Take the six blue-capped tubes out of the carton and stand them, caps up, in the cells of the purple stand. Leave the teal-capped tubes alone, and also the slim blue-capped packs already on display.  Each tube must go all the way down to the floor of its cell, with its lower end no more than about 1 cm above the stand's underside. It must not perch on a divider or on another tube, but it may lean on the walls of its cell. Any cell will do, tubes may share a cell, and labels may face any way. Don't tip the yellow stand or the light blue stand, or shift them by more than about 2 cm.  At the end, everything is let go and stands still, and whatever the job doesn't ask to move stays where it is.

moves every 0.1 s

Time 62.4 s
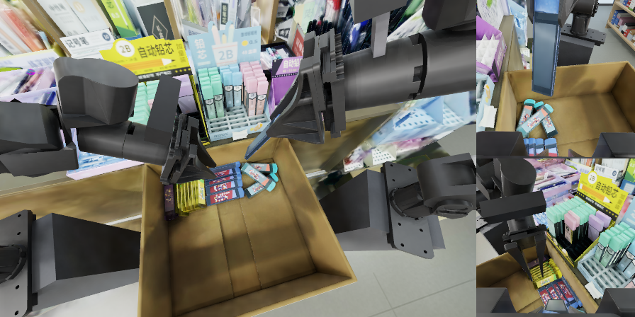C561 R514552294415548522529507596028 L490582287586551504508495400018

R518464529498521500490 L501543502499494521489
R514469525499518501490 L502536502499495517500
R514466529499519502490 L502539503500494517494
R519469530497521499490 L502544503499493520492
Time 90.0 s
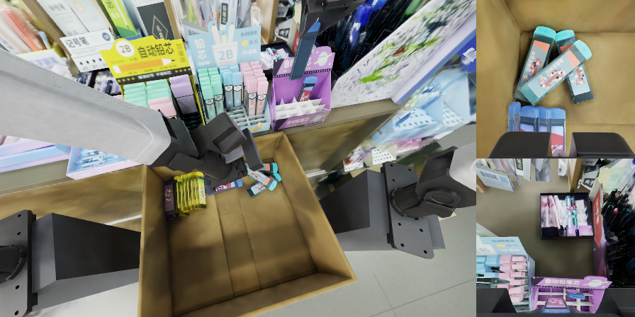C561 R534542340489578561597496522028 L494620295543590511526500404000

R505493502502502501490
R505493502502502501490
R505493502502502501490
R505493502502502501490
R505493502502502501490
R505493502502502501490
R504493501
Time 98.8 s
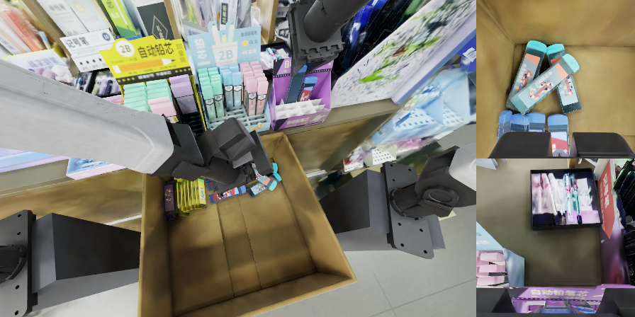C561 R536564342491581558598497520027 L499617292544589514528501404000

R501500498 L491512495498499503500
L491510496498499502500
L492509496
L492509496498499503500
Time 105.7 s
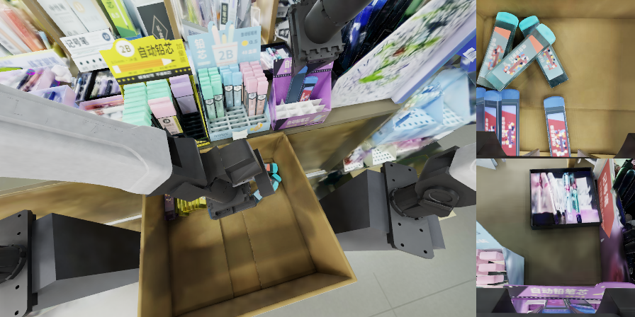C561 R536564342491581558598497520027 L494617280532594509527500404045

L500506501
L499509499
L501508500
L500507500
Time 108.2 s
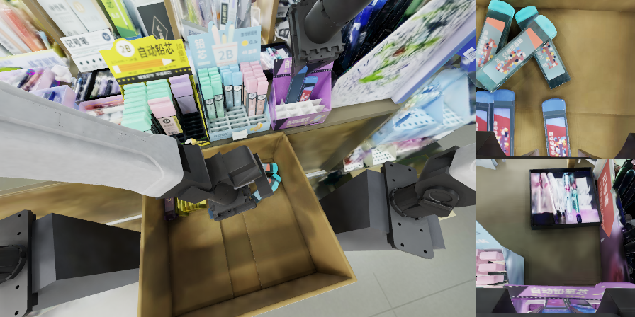C561 R536564342491581558598497520027 L494622280531595509531499405046

L501511502500488500500
L502508502501493500500
L502507502502495500500
L501507502502496500500
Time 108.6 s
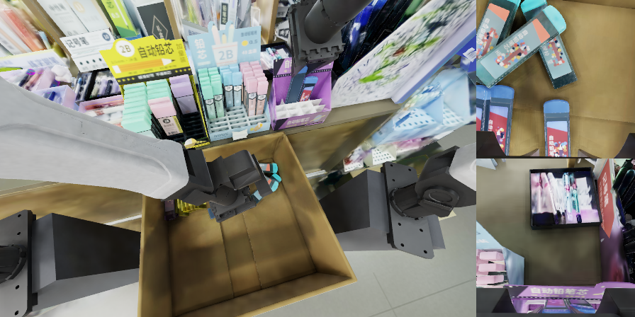C561 R536564342491581558598497520027 L494626280530595510536499407046

L501508502502496500500
L500506501501497500500
L499504501501497500500
L500502501501497500500
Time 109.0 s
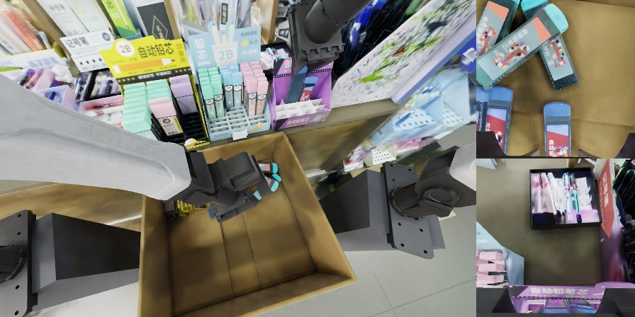C561 R536564342491581558598497520027 L494627280531595511537499407046

hold
hold
hold
hold
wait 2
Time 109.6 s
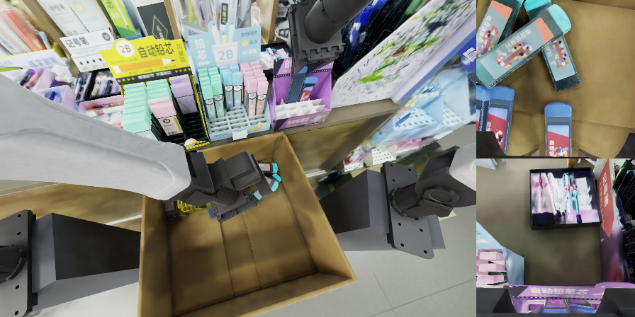C561 R536564342491581559598497520027 L494627280531595511539498408046

hold
hold
hold
hold
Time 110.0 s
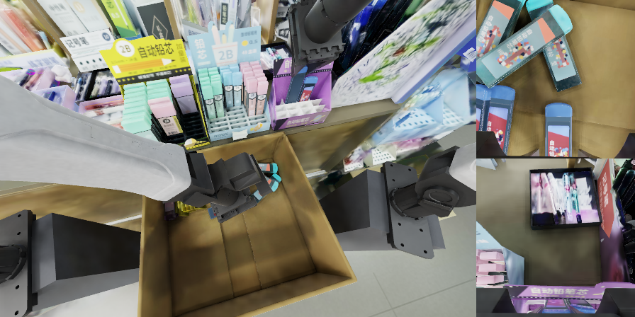C561 R536564342491581559598497520027 L494627280531594512539499408046

hold
hold
R500505500 L499501500501501501471
R500511499 L499501500501501501471
R500516498 L499500499500501501484
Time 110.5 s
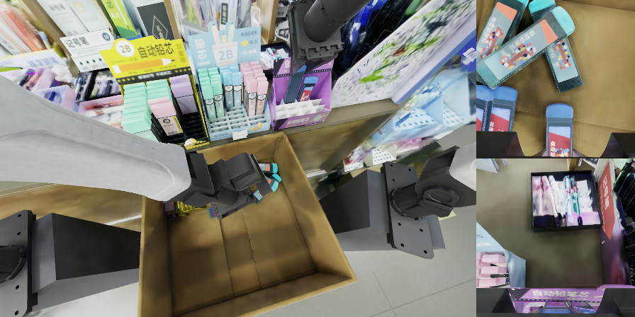C561 R535564343490579560598498520027 L494627281531594513540500408027

R503522496 L499500498499501501491
R505526493497499498490 L499500498499501501491
R505525492497499498490 L499500498499501501491
R505521492497499498490 L499500498
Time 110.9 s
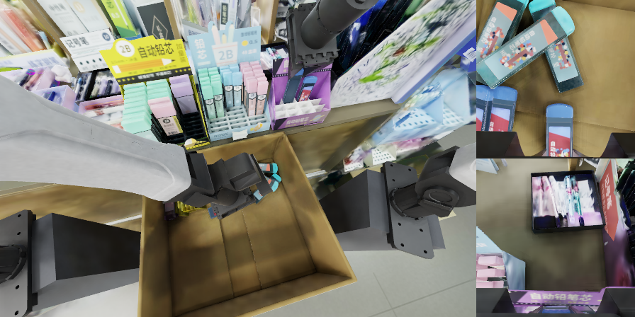C561 R535567343489579561598498520027 L494627281531594513540500408027

R505517492497499498490 L499500498
R504515493497499498514 L499500498
R504514493497499498509 L499500498
R504514493497499498506 L499500498
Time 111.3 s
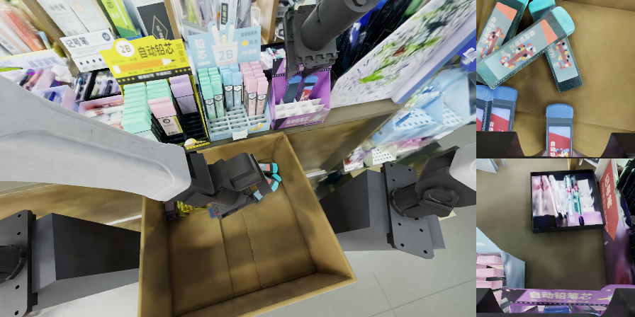C561 R535567343489579561598498519036 L494627281531594513540500408027

R504515493496499498500 L499500498
R504515493497499498500 L499500498
R504515493497499498500 L499500498
R504515493496499498500 L499500498
R504515493496499498500 L499500498
R503505492497499498500 L499487498
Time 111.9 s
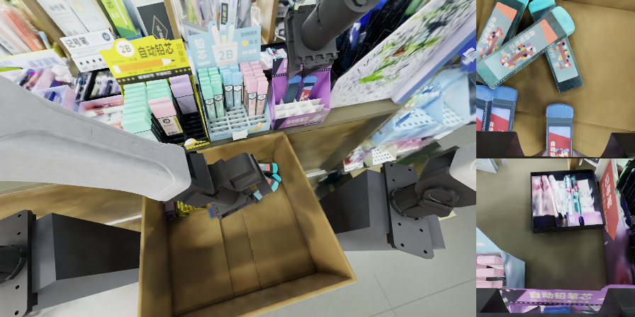C561 R535567343489578561598498519034 L494627281531594513540500408027

R502495492497499498500 L499474498
R500486490497498499500 L501459500501503494490
R494477493500497502500 L508444504503506485490
R491478485503491505506 L513432507504508477490
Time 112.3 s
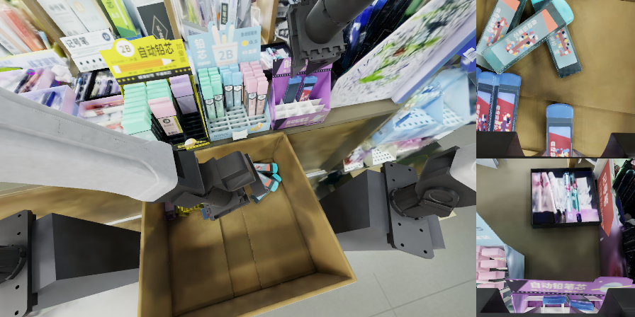C561 R536562340490580559598497521036 L491622280532594513538500408027

R491483475505485507506 L517426508505510474490
R494493476503485505500 L514440507503509479490
R497503469501481503505 L510446504503510479490
R497510464500478502505 L507447502503511478490
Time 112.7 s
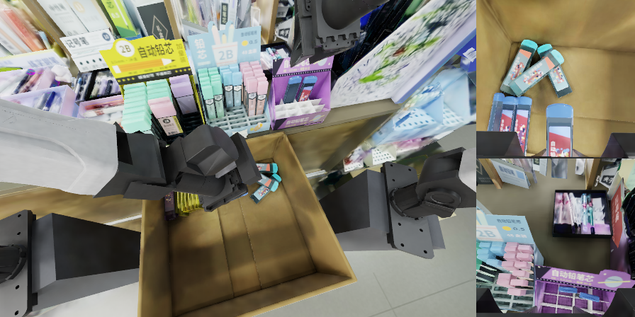C561 R533554334473572564594504535043 L494607282552584515532497405027

R496510457501475502508 L505443502503512475490
R494505457503473504506 L509438505504513473490
R492506458503473504508 L509439504504514472490
R492509459503473503505 L506444502504514473490
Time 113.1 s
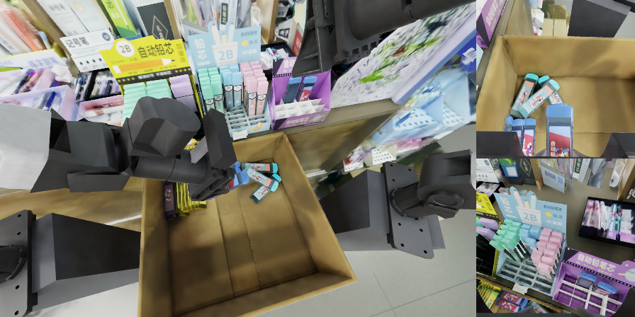C561 R531549324454564561583509555051 L495595285571569514524495403027

R490513460503473502505 L504448500504515474490
R489515461504473502500 L503449499505515474490
R488517462504472502500 L503449498505515474490
R488518462504472502500 L502448497505515474490
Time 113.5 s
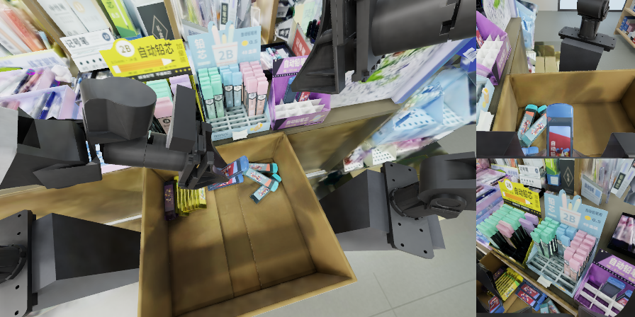C561 R527547312431553550564510576055 L497583288590544509513495401027

R488520463504472501500 L502453496505514477490
R487521463505472501500 L500457494504513480490
R486522464505472502500 L500465493503511485490
R486523464505472502500 L499469493502510488490
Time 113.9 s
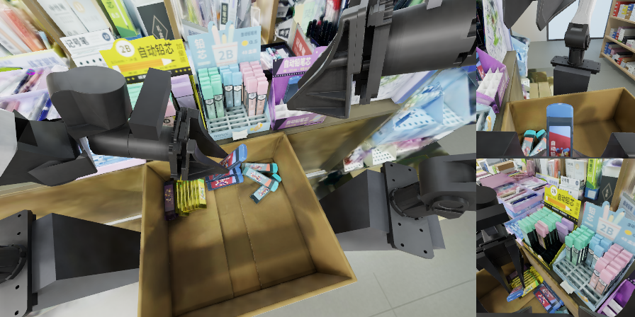C561 R522546302416542534541508591055 L498575289596527503503498400027

R485525465505472501500 L499473494502508491490
R484526465506472501500 L499476494501506493490
R481530468505476500500 L499480494501504494490
R479533471504479499500 L499480495501503495490
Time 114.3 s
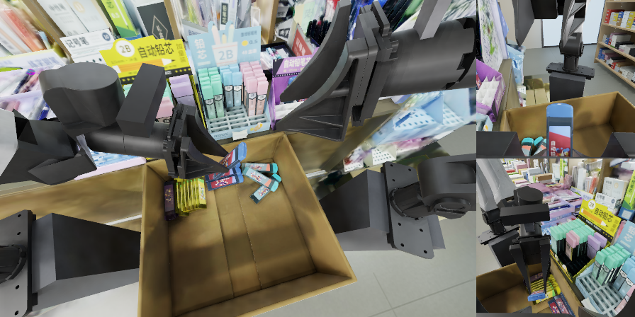C561 R515546294406531516518503598055 L498573289597523499500499400027

R476539478502485496500 L498482496501503496490
R477543484500489493500 L499482497501503496490
R481543488499493492500 L499482497501503496490
R491536491499495493500 L499482497501502496490
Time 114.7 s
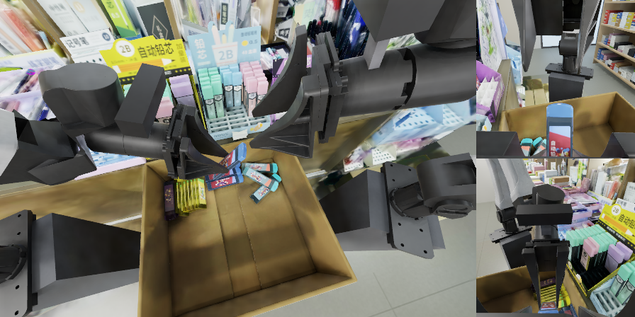C561 R506550290405530508509501600055 L498573288597522499499498400027

R494534493499496494500 L499482498501502496490
R494532494500496494500 L498482498501502496490
R493534494499496493500 L498482498501502496490
R495534494499496493500 L498482498501502496490
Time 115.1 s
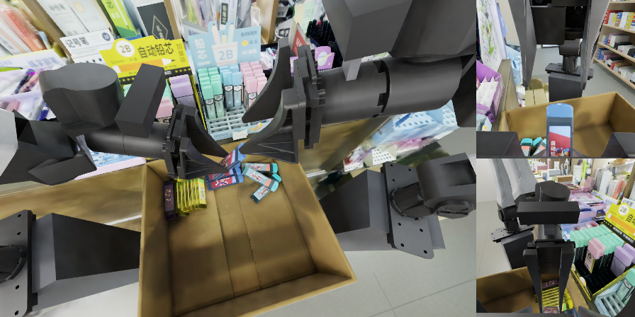C561 R503553289405530506507500600055 L498573288597522499499498400027

R498530494499497494500 L499482498501502496490
R499528493499497494500 L499482498501502496490
R499529494500497494500 L499483498501502496490
R498530495500497494500 L499484498501502497490
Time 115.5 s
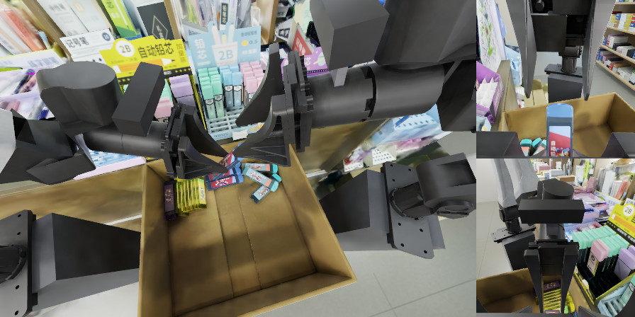C561 R500554288405529505505500600055 L498572288598522498498498400027

R499529495500497494500 L499485498501501497490
R500529495499498494500 L499484499502501497490
R502528496499498494500 L499485499502501497490
R504527496499498494500 L500485499501501497490
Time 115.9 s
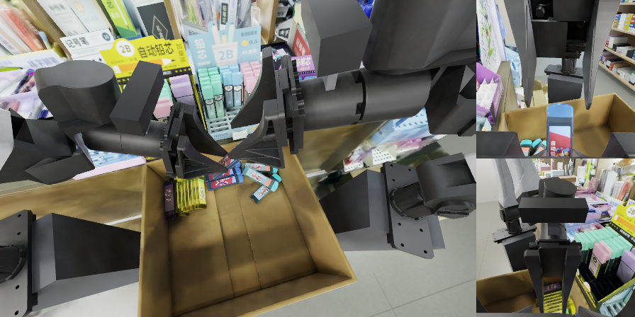C561 R499555288404529504505500600055 L498572288598522498498498400027

R505527496499498493500 L499486499501501497490
R505526496499498493500 L499486499501501497490
R505526496499498494500 L499486499501501497490
R505526497499498494500 L499486499501501497490
R505526497499498493500 L499486499501501497490
R505526497499498493500 L500488498501501497490
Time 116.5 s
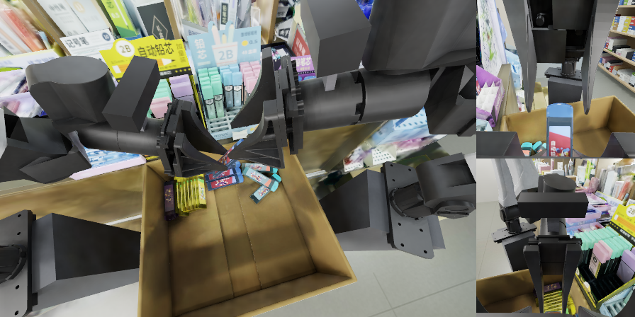C561 R499555288404529504505500600055 L497569288598520498498499400027

R505526497499498494500 L500493498
R505526497499498494500 L500498499
R505526497499498494500
R505526497499499494500
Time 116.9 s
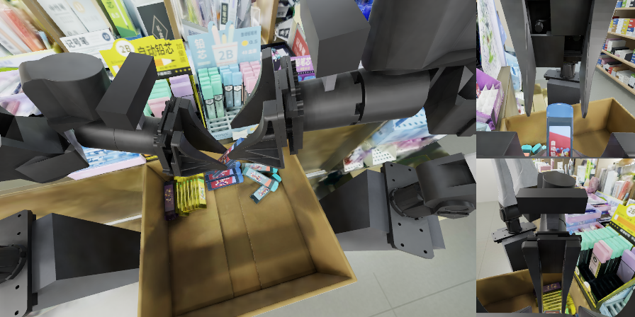C561 R499555288405529504505500600055 L497568288598519497498499400027

R505526497499498494500
R505522497499499494500
R504517497500499495500
R504517497500499496500
R504517497500498496500
R504517497499498496500
R504517497499499496500
R504517497499499496500
R504517498499499496500
R504517497499499495500
R504517497499499496500
R504516498499499496500
R504517497499499496500
R504517498499499496500
R504517497499499496500
R504517497499499496500
R504517498499499496500
R505514498499499495500 L500497500
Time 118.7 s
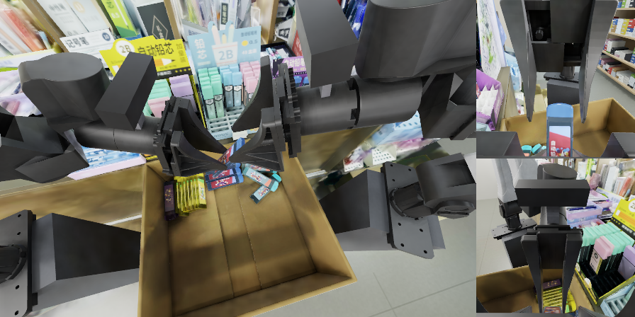C561 R499557288405531504504500600055 L497568288598519497497499400027

R505510499499500495500 L499494500
R505509499499500496463 L500494500
R502504500500500498463 L500496500
R501502500500500499477
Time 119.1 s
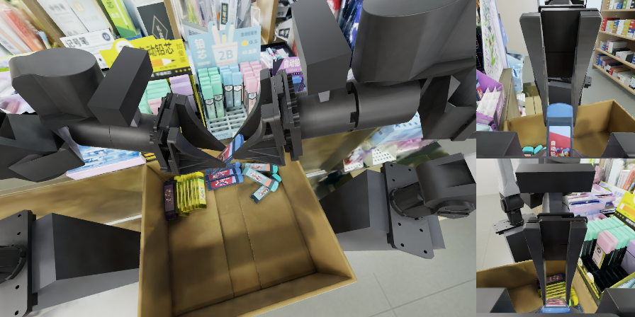C561 R500559287406534503503501600028 L497567288598518498498500400027

R501502501500501499491
R501502502500501499491 L501500498
R501502502500501499491 L501500498
R501502502 L501500498500501500517
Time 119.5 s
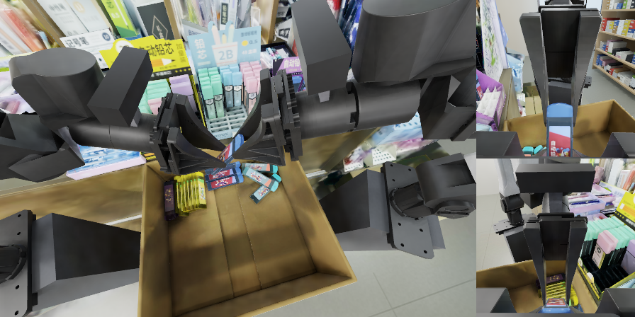C561 R500559287406534503503501600028 L497567288598518498498500400027

R501502502 L501500498500501500517
R501502501 L501500499499501501513
hold
hold
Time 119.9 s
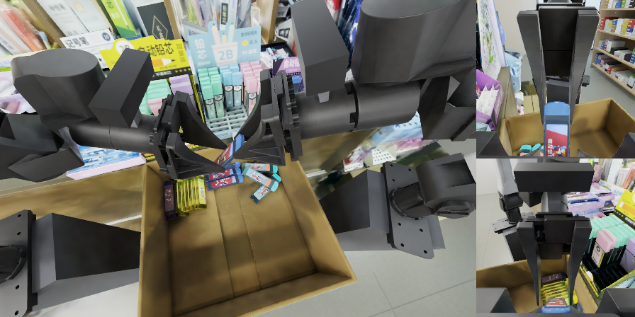C561 R500559287406535503504501600028 L497567288598519497497499400044

L502497501
L502498501
R512491501499503499490 L492503502501498503500
R523481501498507498490 L482509503501497508500
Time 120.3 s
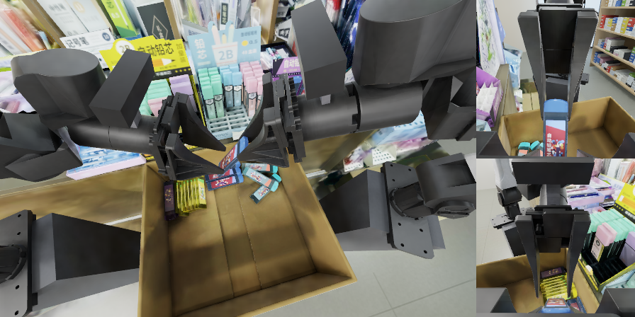C561 R504561287408540505505501600027 L495568287598522497498496400044

R518475502499506501490 L482508503502497507500
R512464509498512503490 L488516506503496510492
R513465515496516500490 L492526507503494515492
R517466522494521498490 L497533510504492520489
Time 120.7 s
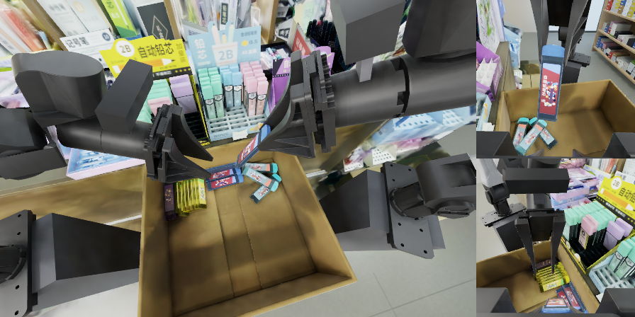C561 R511555289412545514517503598027 L489575286593536499502492400032

R516463527494524499490 L506529515507491519493
R515463530494525499490 L513527517508492519487
R517464533494526499490 L513534518507491521494
R517467534494527498490 L510540518506490522488
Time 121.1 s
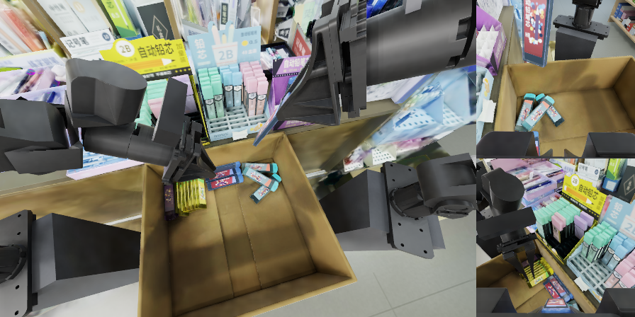C561 R518545297421553531540506592027 L490585288583556505510494401013

R516470534494527498490 L509541518506491522495
R515476535494526497490 L508542519506491523488
R515479535494526496490 L509544520506491523500
R513482533494525497490 L509546521506492521500
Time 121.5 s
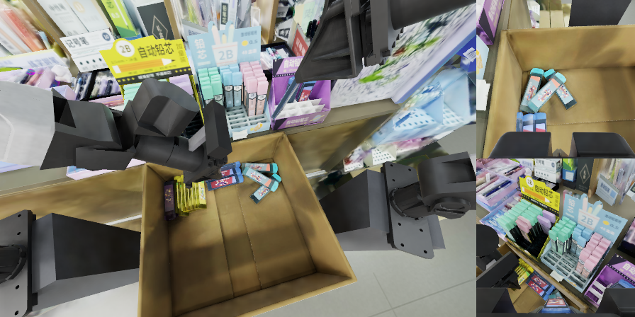C561 R524538307436561547563507578027 L492598291566574511518498402000

R511483531495523498490 L508548521505492520500
R509487525496519499490 L505540518505493517500
R510489527496520498490 L505538516504494515500
R511490530495521496490 L506538515504495514500
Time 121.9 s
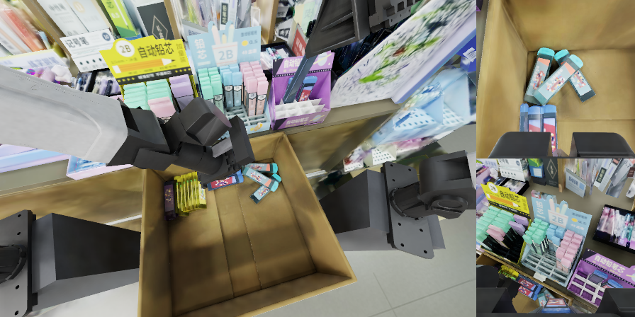C561 R529535315450567555578506563027 L493609295552584515524503403000

R512491536495524496490 L506535514503495512500
R511492537495525496490 L503532510503496511500
R512494537495525496490 L502524507502497508500
R511495537495525496490 L503518505502498506500
